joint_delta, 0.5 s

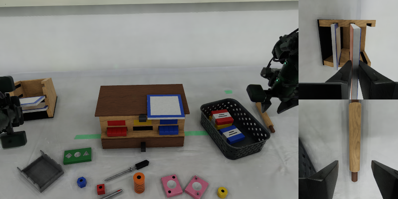R joints -10 133 96 -47 0 -5, 451 -389 56, 10 0 -99, -6 -100 0, 47. L joints 7 111 33 53 0 -90, 440 374 119, 90 11 -43, 42 6 90, 8. Camera -105 30 561, 78 -4 -62, -5 -100 0

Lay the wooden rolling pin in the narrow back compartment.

R497553495557499495499 L500537535504499493492
